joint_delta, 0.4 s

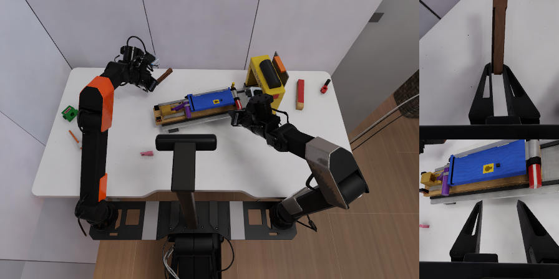R joints 32 83 -48 -2 -2 26, 311 -145 159, 71 41 -57, 23 -90 -36, 41. L joints -13 134 -113 31 -16 25, 529 168 52, 47 -38 -80, -67 -75 -3, 13. Camera -178 -37 896, 46 -2 -89, -1 -100 2

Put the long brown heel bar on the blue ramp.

R437477417640625566498 L457423666299463534487
